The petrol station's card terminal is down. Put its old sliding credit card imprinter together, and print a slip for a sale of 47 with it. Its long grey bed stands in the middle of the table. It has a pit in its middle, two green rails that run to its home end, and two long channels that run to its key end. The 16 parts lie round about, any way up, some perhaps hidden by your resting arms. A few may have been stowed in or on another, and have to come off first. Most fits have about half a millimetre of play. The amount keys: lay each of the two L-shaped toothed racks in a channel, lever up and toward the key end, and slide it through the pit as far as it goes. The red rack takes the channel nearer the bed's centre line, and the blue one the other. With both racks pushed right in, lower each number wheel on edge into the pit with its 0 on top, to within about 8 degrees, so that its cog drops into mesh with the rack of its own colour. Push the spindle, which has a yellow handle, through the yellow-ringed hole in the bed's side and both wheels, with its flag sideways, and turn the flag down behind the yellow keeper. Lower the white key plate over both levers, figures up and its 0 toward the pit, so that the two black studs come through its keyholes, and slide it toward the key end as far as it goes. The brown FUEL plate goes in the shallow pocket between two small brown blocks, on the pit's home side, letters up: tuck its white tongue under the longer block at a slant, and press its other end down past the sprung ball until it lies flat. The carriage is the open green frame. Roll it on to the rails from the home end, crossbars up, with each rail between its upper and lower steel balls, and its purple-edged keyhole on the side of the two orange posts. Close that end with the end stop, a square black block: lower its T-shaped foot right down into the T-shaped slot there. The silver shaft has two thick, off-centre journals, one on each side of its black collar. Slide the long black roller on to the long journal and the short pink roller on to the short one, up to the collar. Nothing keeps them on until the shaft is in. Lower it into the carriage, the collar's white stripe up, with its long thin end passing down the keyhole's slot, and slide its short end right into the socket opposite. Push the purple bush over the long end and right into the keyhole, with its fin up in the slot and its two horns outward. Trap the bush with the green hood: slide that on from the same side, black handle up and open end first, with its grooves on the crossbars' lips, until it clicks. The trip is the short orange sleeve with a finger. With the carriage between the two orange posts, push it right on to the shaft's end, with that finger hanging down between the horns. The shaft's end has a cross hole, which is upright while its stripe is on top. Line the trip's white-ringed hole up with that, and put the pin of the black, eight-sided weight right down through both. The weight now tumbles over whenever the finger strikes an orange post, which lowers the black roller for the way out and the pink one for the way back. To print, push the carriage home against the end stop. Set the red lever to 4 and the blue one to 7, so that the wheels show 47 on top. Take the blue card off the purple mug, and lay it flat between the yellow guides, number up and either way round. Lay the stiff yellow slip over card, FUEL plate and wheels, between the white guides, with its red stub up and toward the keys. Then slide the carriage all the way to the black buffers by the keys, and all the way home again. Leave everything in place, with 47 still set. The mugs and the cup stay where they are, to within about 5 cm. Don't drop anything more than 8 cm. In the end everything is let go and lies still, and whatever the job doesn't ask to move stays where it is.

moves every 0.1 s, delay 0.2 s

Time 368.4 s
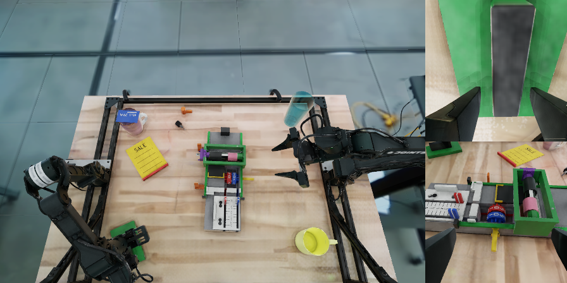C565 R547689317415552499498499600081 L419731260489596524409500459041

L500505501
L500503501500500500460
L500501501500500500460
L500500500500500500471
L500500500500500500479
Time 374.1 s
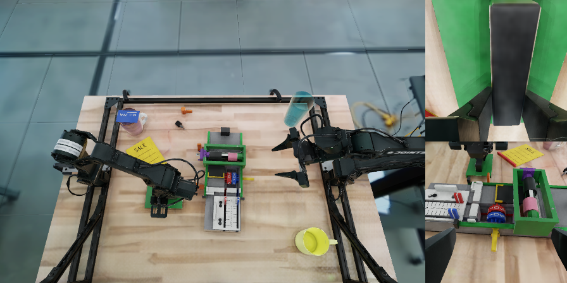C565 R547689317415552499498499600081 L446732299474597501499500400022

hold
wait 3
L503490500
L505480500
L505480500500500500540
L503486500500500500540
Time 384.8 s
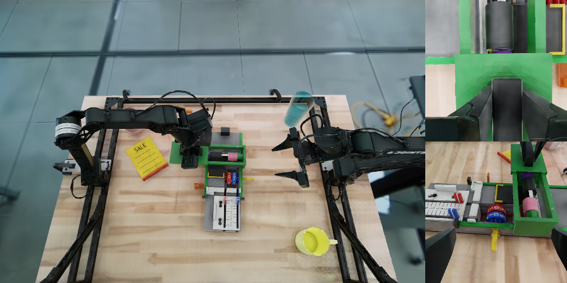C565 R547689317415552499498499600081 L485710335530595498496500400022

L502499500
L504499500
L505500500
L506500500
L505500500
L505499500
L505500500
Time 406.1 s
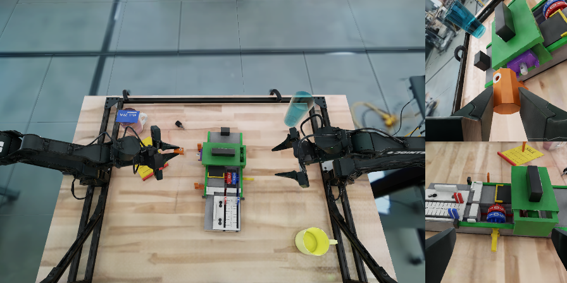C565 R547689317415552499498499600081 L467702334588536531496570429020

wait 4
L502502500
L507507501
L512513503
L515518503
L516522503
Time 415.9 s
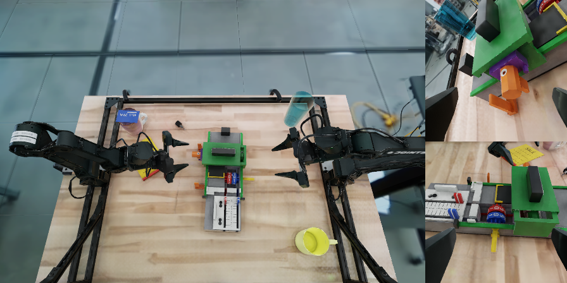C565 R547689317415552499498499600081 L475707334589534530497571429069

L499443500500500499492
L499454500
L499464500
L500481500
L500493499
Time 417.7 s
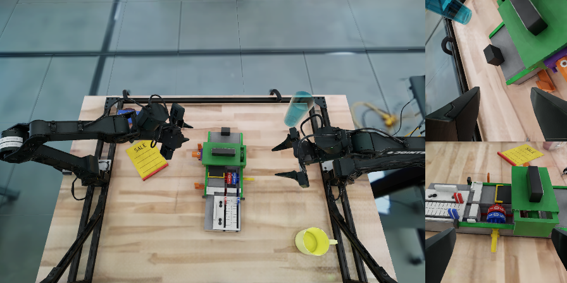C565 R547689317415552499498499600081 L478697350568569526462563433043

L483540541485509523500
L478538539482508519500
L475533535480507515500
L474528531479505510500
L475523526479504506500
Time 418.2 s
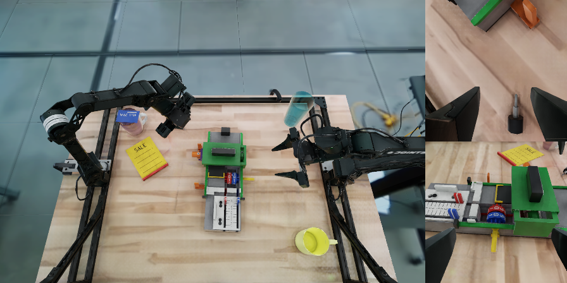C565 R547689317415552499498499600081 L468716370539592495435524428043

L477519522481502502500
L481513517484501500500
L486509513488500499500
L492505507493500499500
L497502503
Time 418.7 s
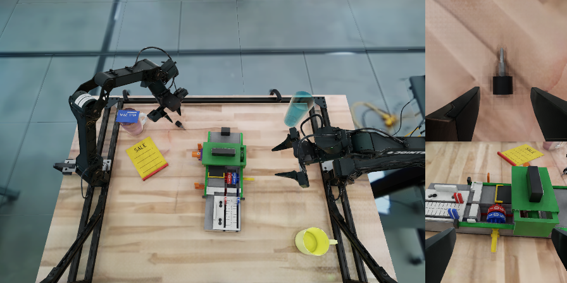C565 R547689317415552499498499600081 L457725380534588466432498427043

hold
hold
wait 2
L502504499
L503507498
L503508497
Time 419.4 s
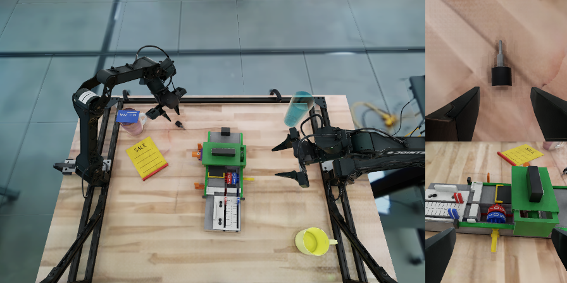C565 R547689317415552499498499600081 L457725380535587464432497427043

L503507497
L503507498
L502505499
L502504499
L501505498
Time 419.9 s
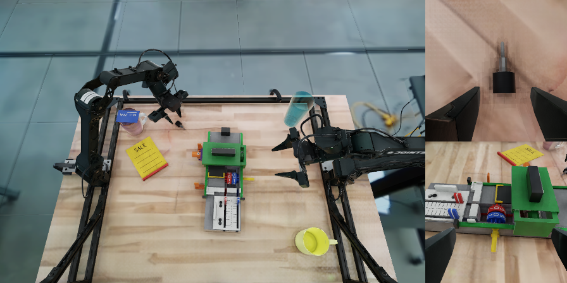C565 R547689317415552499498499600081 L458729379535587464432498427043

L502505497
L502504498
L501505498
L501505498
L502505498
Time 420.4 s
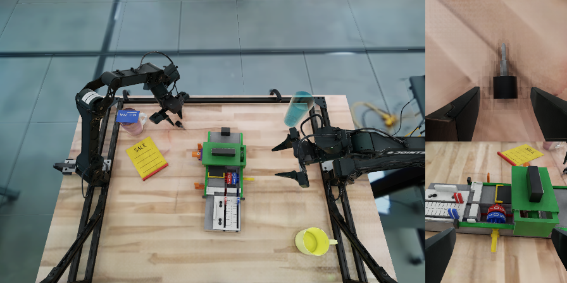C565 R547689317415552499498499600081 L459731379535587464432498427043

L502504498
L501505498
L501505498
L501505498
L501504497
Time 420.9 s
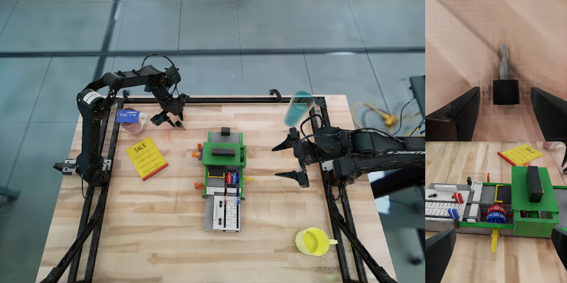C565 R547689317415552499498499600081 L460733378535587464432498427043

L501503498499500501460
L501501499499500500460
L500500500500500500470
L499500500500500500479
L499500500500500500479
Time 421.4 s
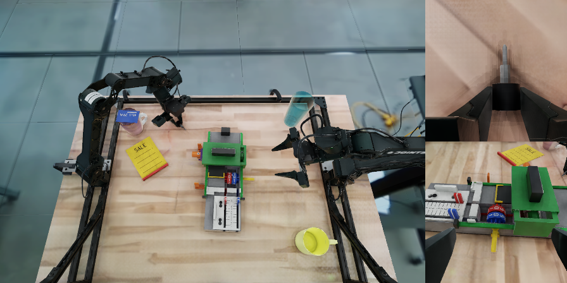C565 R547689317415552499498499600081 L461734377535586464432497427022

L499500500500500500479
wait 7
L500486500
L500473500
L500463500
L500461499
L500476500
L500492500
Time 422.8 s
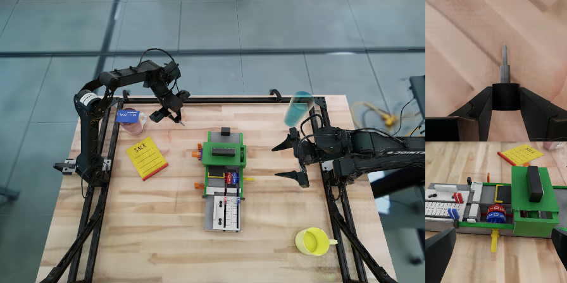C565 R547689317415552499498499600081 L461722377535586464432497427022

hold
hold
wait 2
L501500498502502500490
L504501495506507501490
L507501489513514502490
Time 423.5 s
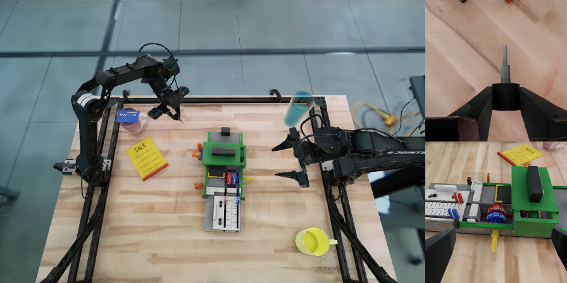C565 R547689317415552499498499600081 L460719377535587464431497427022

L511500484520520501490
L514499480526525501490
L516496478530529500490
L518491476534532500490
L519486474537533499490
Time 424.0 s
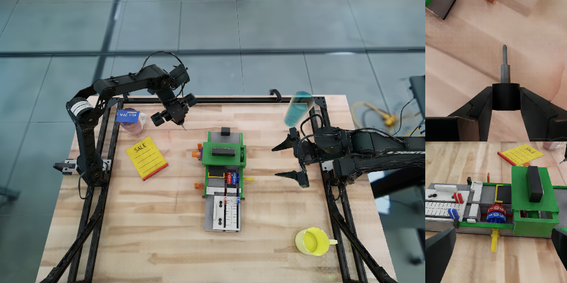C565 R547689317415552499498499600081 L466719369523596487410516460022

L520480471539533498490
L518475470539532497490
L516470468538529496490
L512467466537526495490
L507465466535522494490
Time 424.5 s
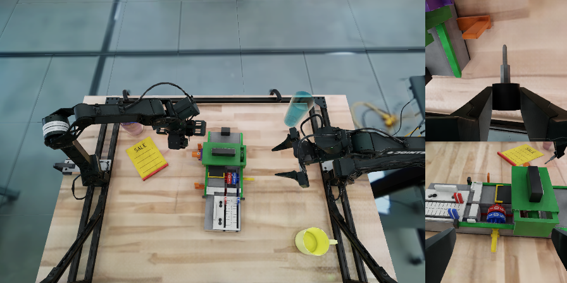C565 R547689317415552499498499600081 L475709354533588534408524530022

L502466466531519493490
L498469469527515492490
L495473473523512493490
L493478478518508494490
L493484484512506496490
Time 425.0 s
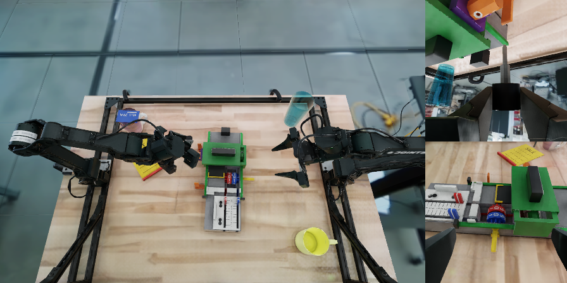C565 R547689317415552499498499600081 L477693339558558558426508567022

L496490491507503497490
L498496497503501499490
hold
hold
hold
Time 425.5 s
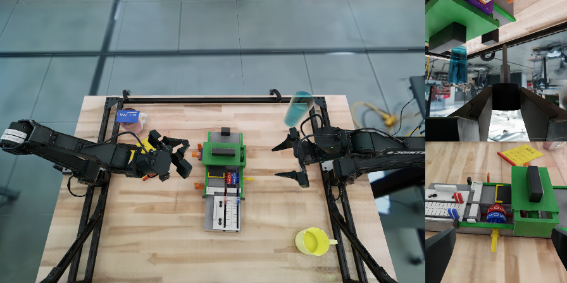C565 R547689317415552499498499600081 L475688334563548561430502571022

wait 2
L503505500
L511515501
L519527503
L522534504
L518533505
L511523504
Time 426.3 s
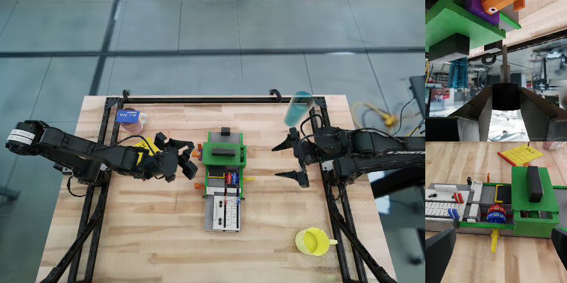C565 R547689317415552499498499600081 L481697335563548561430502571022

L505510501
L501502500
hold
hold
hold
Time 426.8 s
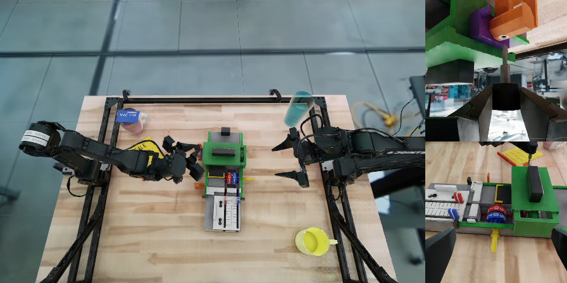C565 R547689317415552499498499600081 L484703336563548561430502571022

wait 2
L500502500500501499490
L501503499
L501504499
L501504500
L500505500
L500505500
L500505500
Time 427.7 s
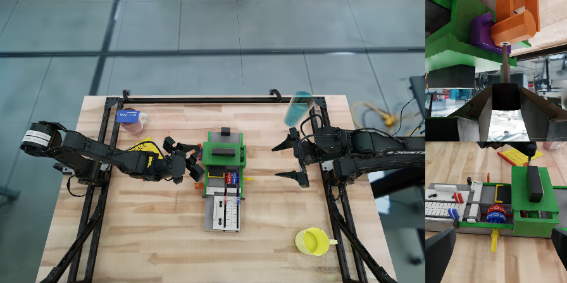C565 R547689317415552499498499600081 L484705336564548560430503572022

L501504500
L501504500
L500504500
L500505500
L500505500
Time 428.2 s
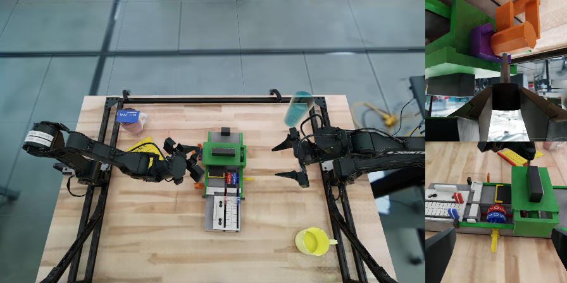C565 R547689317415552499498499600081 L484707336564548560430503572022

L500505500
L500505500
L500503500
hold
hold
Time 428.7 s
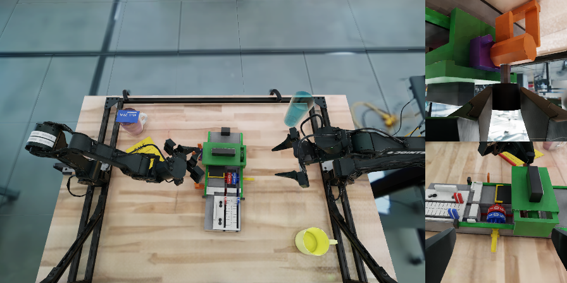C565 R547689317415552499498499600081 L484710336564548560430503572022

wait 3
L500500500500500500514
L500500500500500500510
L500500500500500500508
hold
hold
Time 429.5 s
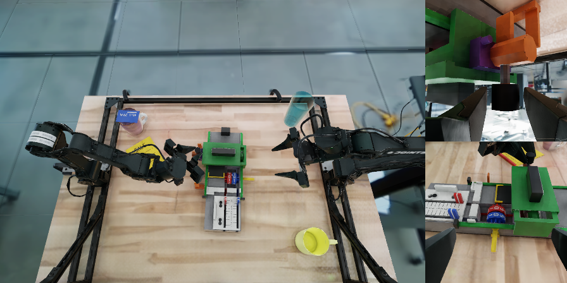C565 R547689317415552499498499600081 L484710336564548560430503572031

hold
L498499498
L497498496
L496497496
L496496497
L496497497
L497496497
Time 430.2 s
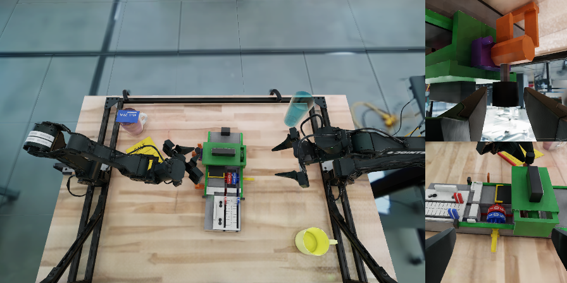C565 R547689317415552499498499600081 L482709335564548560431503572031

L497497497
L497498497
L498497497
L498497498
L497498498500500500540
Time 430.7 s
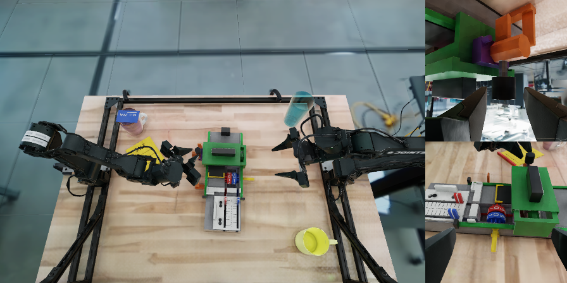C565 R547689317415552499498499600081 L481708333564548560431502572031

L497497497500500500540
L497497497500500500538
L497497497500500500519
L498497497500500499508
hold
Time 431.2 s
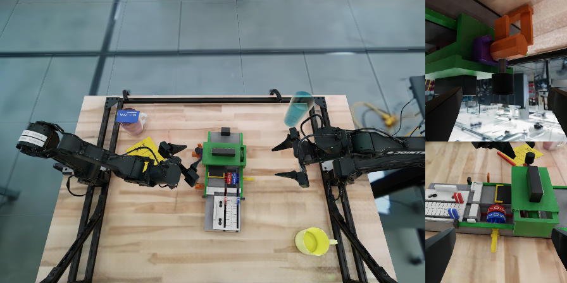C565 R547689317415552499498499600081 L479706332564548560431502572079

hold
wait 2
R498500501
R491499503500501498500
R482498506500502496500
R474499509501502495500
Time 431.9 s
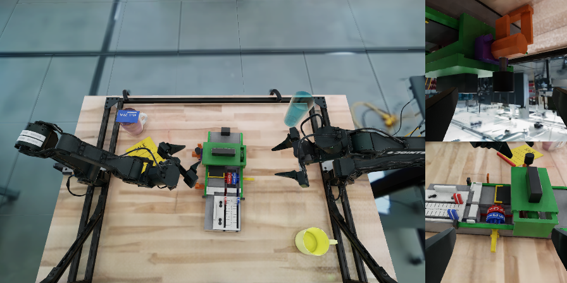C565 R546688318414552499499499600081 L479706332564547560431502572080

R467502513501502495500
R461506516500502494500
R457510518500502493500
R455516519500502493500
R457521520500502493500
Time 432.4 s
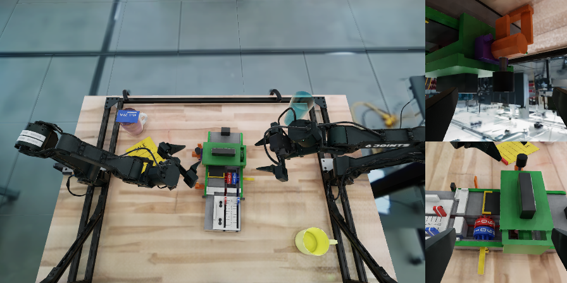C565 R529691324421562502502499600081 L479706332564547560431502572080

R461524521499502494500
R467524519499501495500
R476520514499501496500
R486513509
R494506503
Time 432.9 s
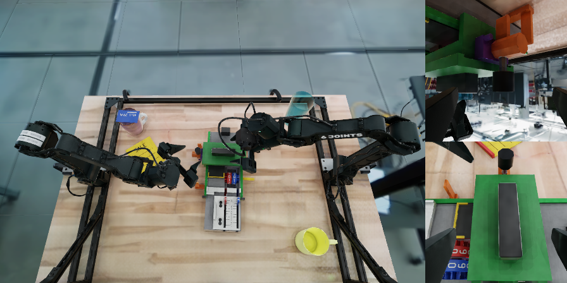C565 R511703334428569504505500600081 L479706332564547560431503572080

R498501501
hold
hold
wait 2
R498503500500500499460
R496504500500500499460
